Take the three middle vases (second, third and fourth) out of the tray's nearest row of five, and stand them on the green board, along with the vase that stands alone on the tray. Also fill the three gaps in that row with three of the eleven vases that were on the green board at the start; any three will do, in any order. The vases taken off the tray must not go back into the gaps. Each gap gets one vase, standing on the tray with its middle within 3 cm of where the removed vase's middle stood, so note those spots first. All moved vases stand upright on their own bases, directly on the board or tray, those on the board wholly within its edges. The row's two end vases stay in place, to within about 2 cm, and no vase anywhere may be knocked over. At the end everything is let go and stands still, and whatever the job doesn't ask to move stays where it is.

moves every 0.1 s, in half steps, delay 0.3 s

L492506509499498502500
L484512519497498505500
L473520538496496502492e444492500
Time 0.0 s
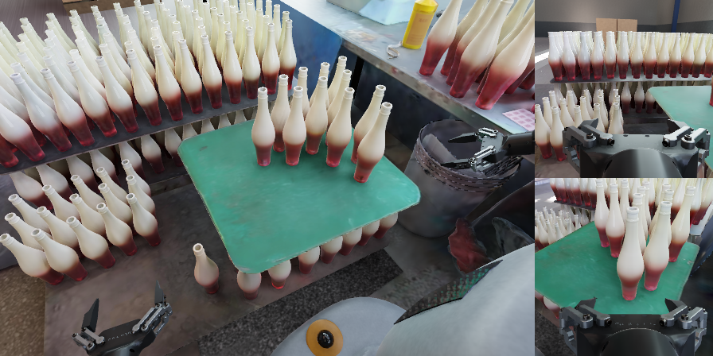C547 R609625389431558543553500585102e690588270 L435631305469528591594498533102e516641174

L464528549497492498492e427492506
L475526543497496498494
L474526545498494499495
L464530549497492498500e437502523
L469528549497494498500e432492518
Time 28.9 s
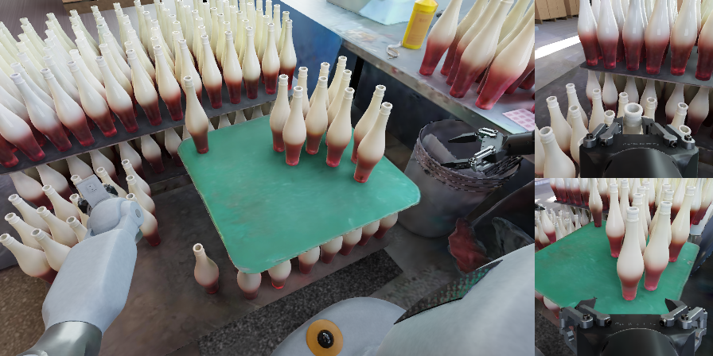C547 R609625389431558543553500585102e690588270 L372659386437543565571499570028e440602252

L495562497e520538514
L496552495
L498542496
L497532498
L498528496
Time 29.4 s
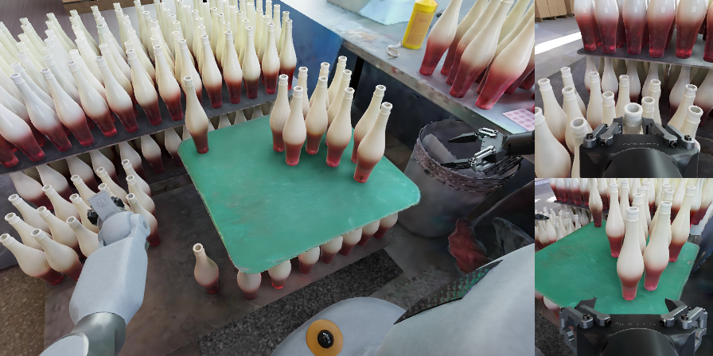C547 R609625389431558543553500585102e690588270 L370675387437543564571500571028e444610258

L499524497
L500524496
L502524497
L502524497
L501524498
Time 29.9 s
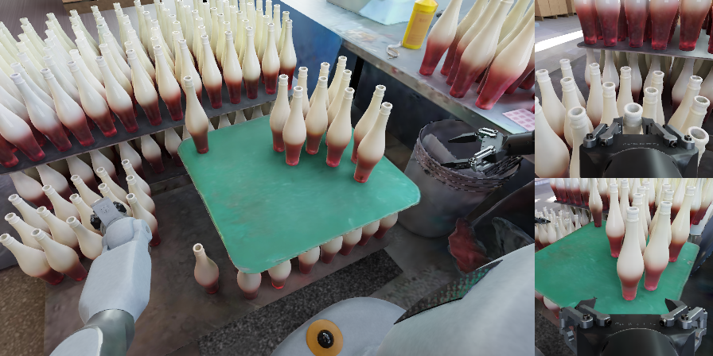C547 R609625389431558543553500585102e690588270 L369680388436543564570499571028e446613261

L501518498
L502512497
L502508497
L502506497
L502508497
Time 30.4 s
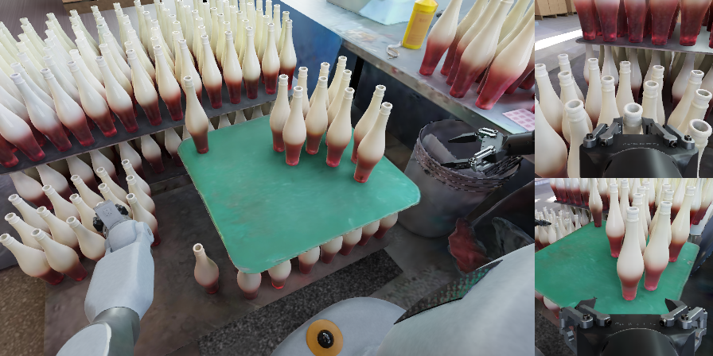C547 R609625389431558543553500585102e690588270 L369684388436543564570499571028e448614263

L502508497
L502506497
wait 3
L501500498500502500533
L501500498500502500533
L498502499498500499528
L502504501498500499510
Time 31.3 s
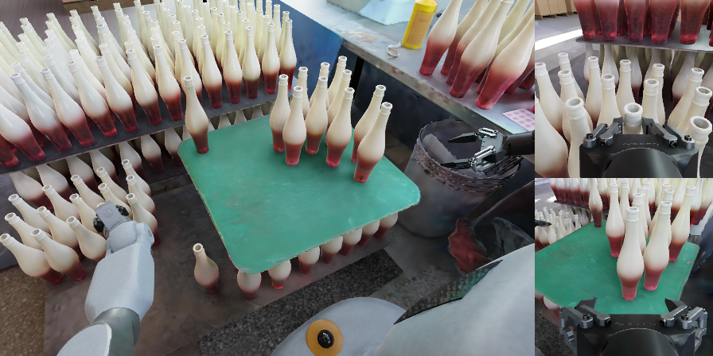C547 R609625389431558543553500585102e690588270 L369684388436543564571499571030e448614263

hold
hold
hold
hold
L507490492
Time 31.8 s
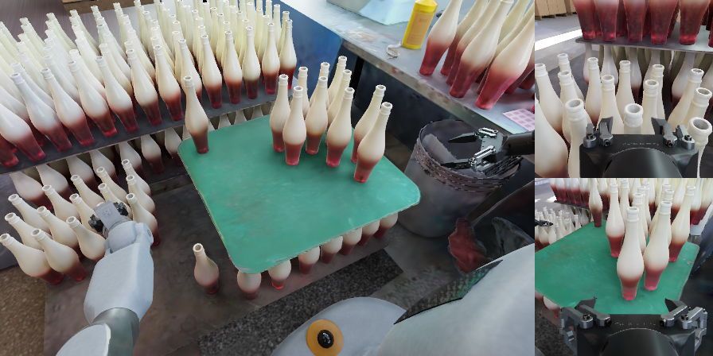C547 R609625389431558543553500585102e690588270 L369684388437544564571500570059e447614261

L513478487
L525452478
L536430470
L523436458503500499500
L508456451503496499500
L499480462e494500459
L494496471500498500500e499508469
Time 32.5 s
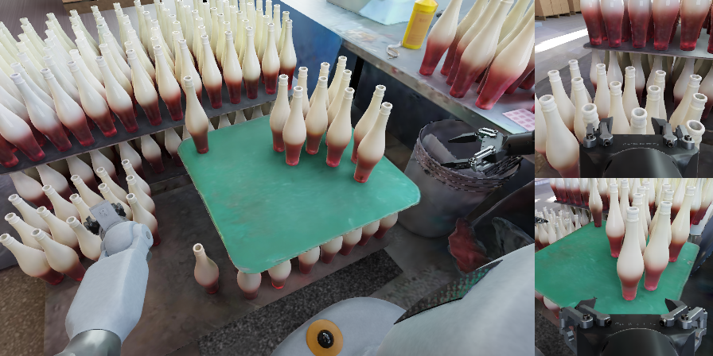C547 R609625389431558543553500585102e690588270 L372675380436544563570500572059e442610251

L487502467500496500500
L480502463500494500500
L486500473
L491500481501496498500
L491500483
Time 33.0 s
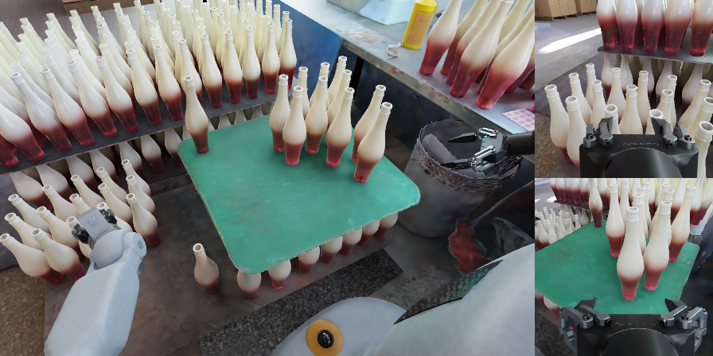C547 R609625389431558543553500585102e690588270 L370671370433544560567500574059e440608241

L494498487
L494500487502498501500
L494500487
L495502488
L493498489500498500500
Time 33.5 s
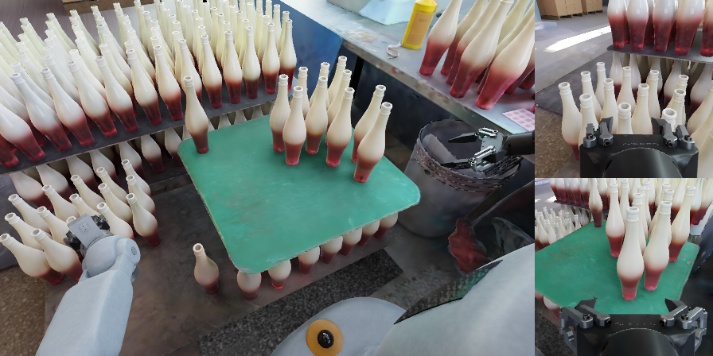C547 R609625389431558543553500585102e690588270 L367671365432544558565500576059e440608238

L498498496
hold
hold
hold
L493506508
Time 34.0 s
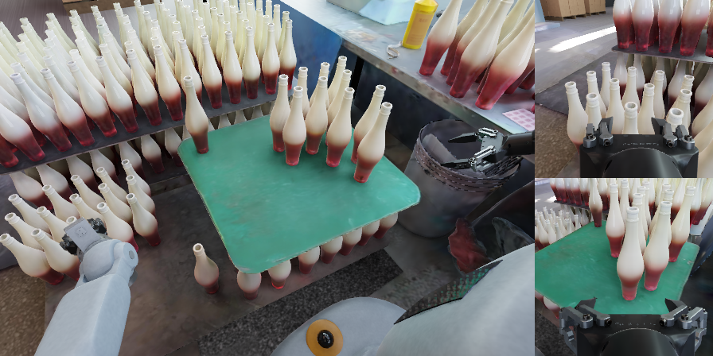C547 R609625389431558543553500585102e690588270 L365671362431544558564500577059e440608237

L485516514
L469528526
L457534530
L463526520
L465520512
L469518514
L474516517
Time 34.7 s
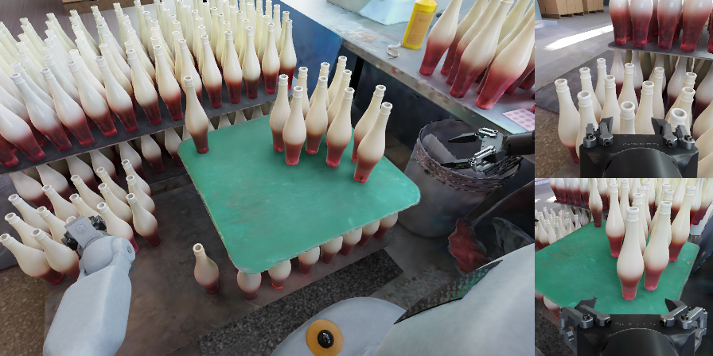C547 R609625389431558543553500585102e690588270 L361677368432544558565499576059e442611245

L477514512
L479510508
L485506505
L488504505
L489504507
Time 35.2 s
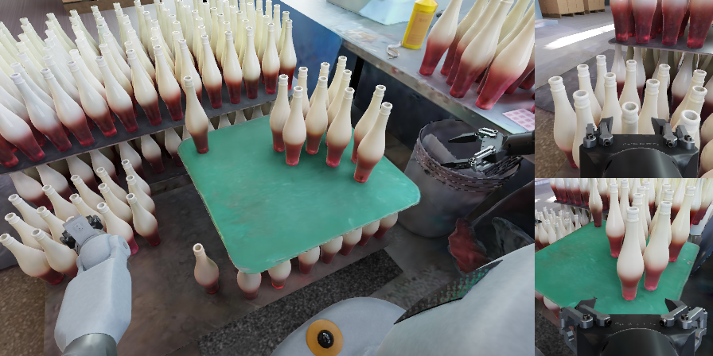C547 R609625389431558543553500585102e690588270 L355682372431544558564499577059e444613254

L488504509
L488504509
L488502505
L493500500
L496498500
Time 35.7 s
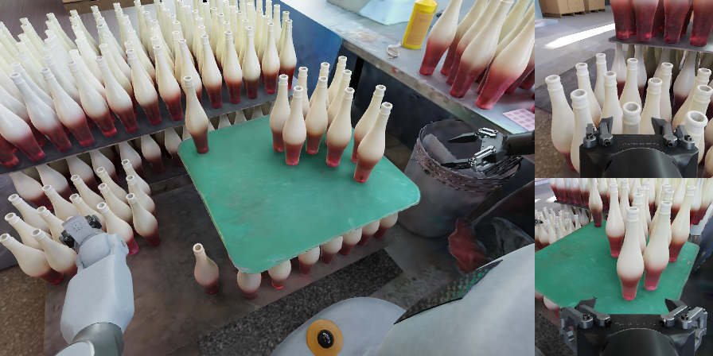C547 R609625389431558543553500585102e690588270 L353684374431544558564499577059e446614258

hold
hold
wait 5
L500500500500500500460
L500500500500500500460
L500500500500500500460
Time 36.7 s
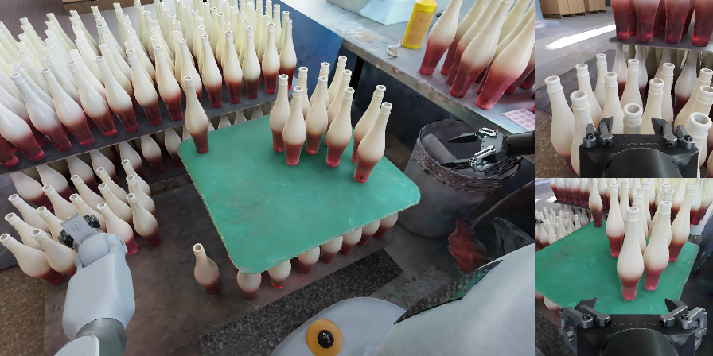C547 R609625389431558543553500585102e690588270 L351684374431544558564500577059e447614260

L500500500500500500470
L500500500500500500473
L500500500500500500473
L500500500500500500473
L501488498
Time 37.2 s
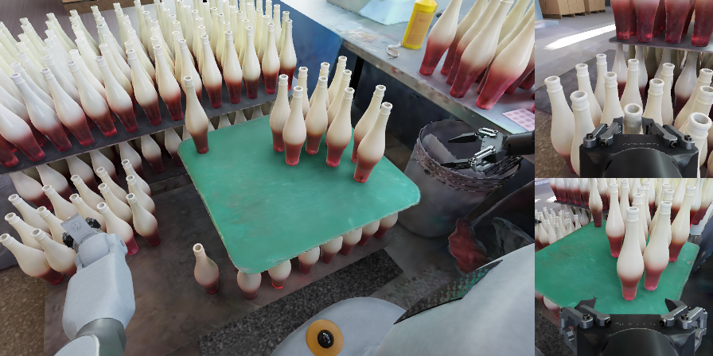C547 R609625389431558543553500585102e690588270 L351684374431544558564500577028e447614260

L501476498
L503444499
L502416501
L504400505
L508400507
L507424509
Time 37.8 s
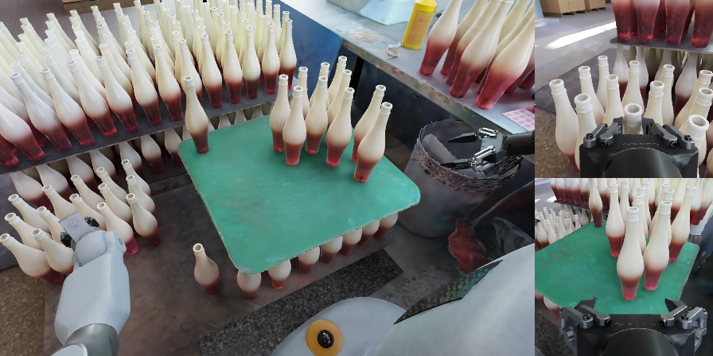C547 R609625389431558543553500585102e690588270 L352679373431545557564501577028e444612256

L502444508e495496485
L501472503e500504493
L498486499
L497494498
L497494501
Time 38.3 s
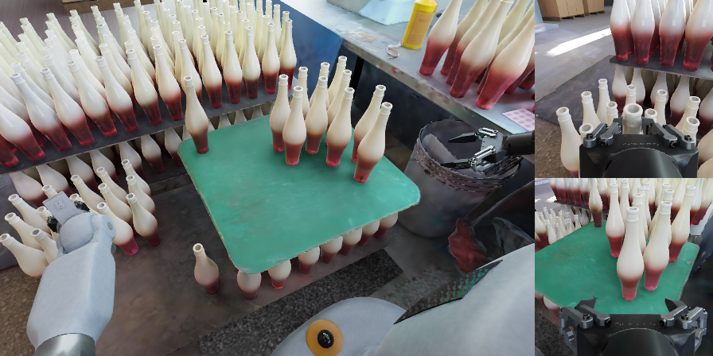C547 R609625389431558543553500585102e690588270 L353663373431544558564501576028e441606250

L497494501
L497492501
L497494501
L498496499
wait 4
L507490492
L514480485
L535460472
L554444464
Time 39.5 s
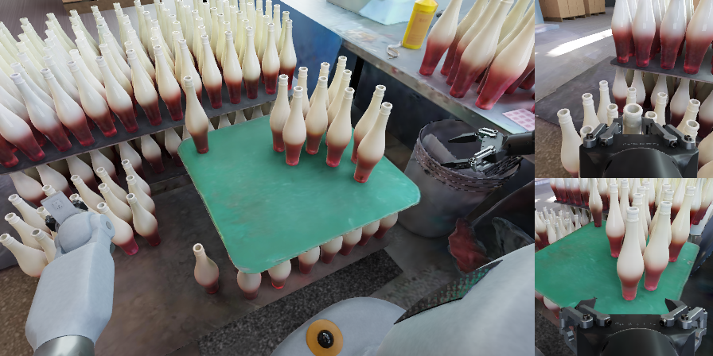C547 R609625389431558543553500585102e690588270 L353662373431544558564500577028e440606248

L570430476
L579428488500506500490
L586426507502510501490
L584424515502512501490e500496472
L584428526500514500490e502502489
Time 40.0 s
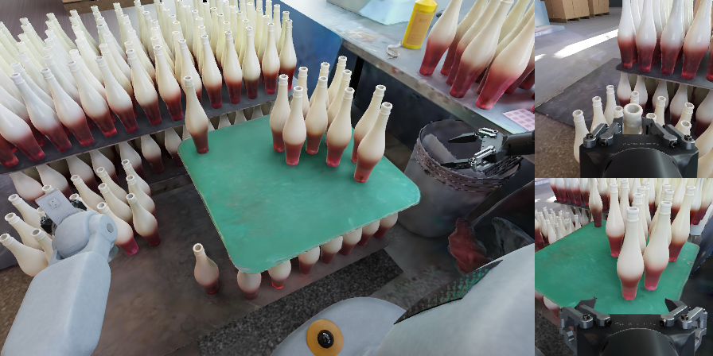C547 R609625389431558543553500585102e690588270 L363650364430544556563500578028e438602236

L584434535503512499490
L581442543503512499490
L582442553502516501490
L569448552502514501490
L559456546500512500490
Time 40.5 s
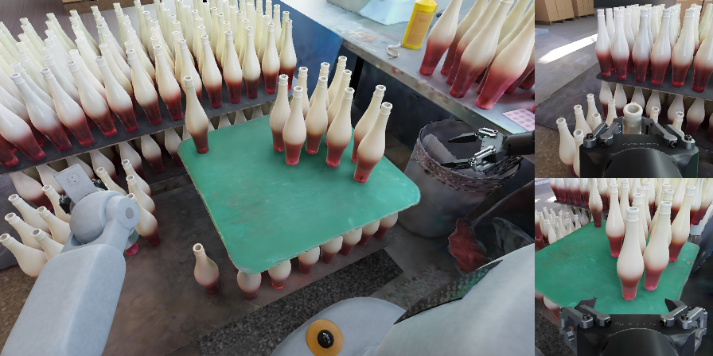C547 R609625389431558543553500585102e690588270 L383633368436544562570500572028e437600231

L548464540499510502490
L548462540502508501490
L552464542500510500490
L552464542500510500490
L548462540502510501490
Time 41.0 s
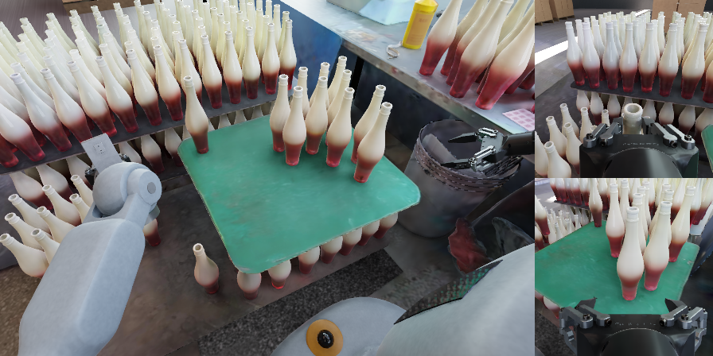C547 R609625389431558543553500585102e690588270 L398623380442544569576500564028e437599238

L550462541501510503490
L550466541500510500490
L552464542500510500490
L548464540499510502490e500470535
L547464539502508501490e500466532
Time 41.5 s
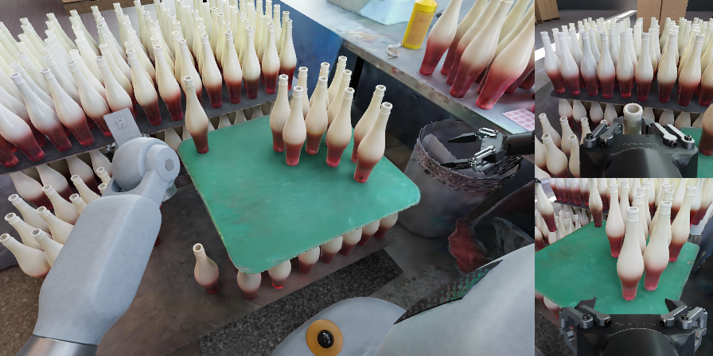C547 R609625389431558543553500585102e690588270 L411615390448544573582500558028e437597247

L546464541501508503490
L550470541499510502490
L548472540500510500490
L550474541500510500490
L552476542499510502490e508464537
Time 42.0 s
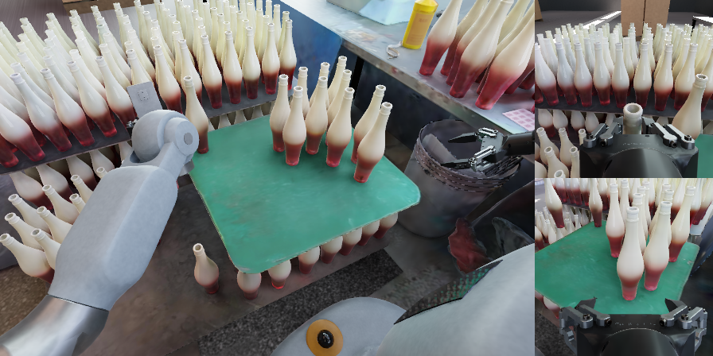C547 R609625389431558543553500585102e690588270 L424606400454544577586500551028e438592256

L552478542499510502490e507460535
L549480543499510502490
L552486545500510500490
L552490542500510500490
L554494543499510502490e514472536
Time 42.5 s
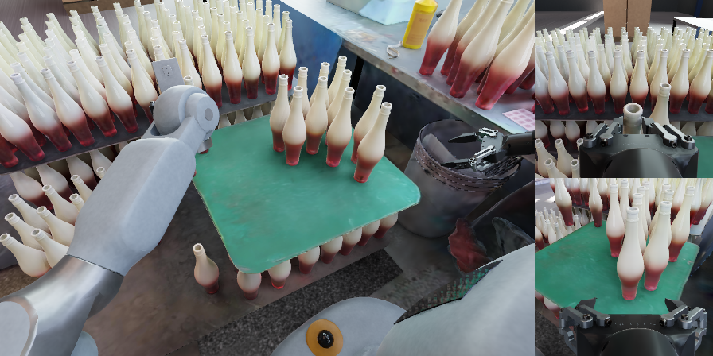C547 R609625389431558543553500585102e690588270 L437600410461544581590500543028e440586265

L552496545499508502490e517468538
L552496542499508502490
L554500543499510502490
L552506545499510502490
L550506541499510502490
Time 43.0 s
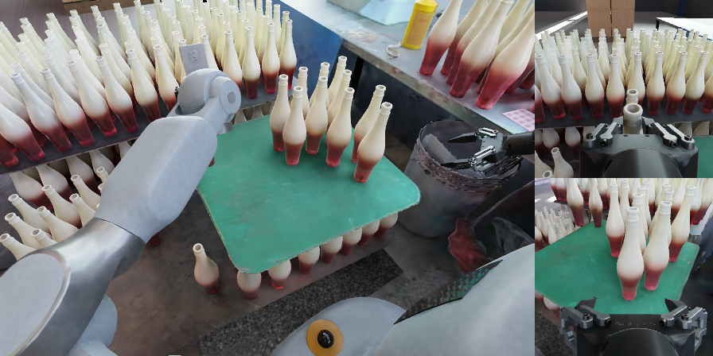C547 R609625389431558543553500585102e690588270 L451598421468544584593499536028e444582275

L550510541500508500490e522482534
L551514544500508500490e524480535
L550514541499508502490
L534524529499506502490
L517530519
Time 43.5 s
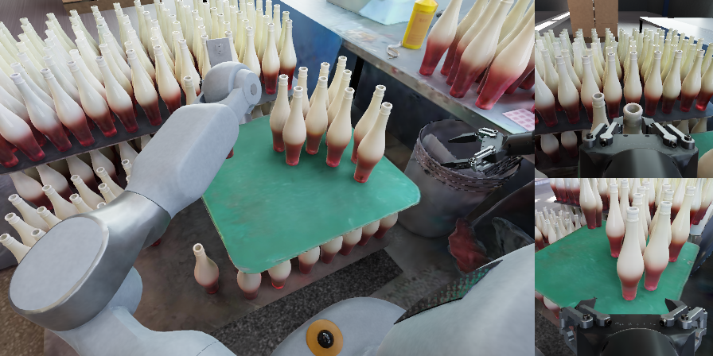C547 R609625389431558543553500585102e690588270 L465600432475544586596499528028e450580284

L509538512499502502490
L513534510e506498506
L512526507e504492505
L506514506
L502510504
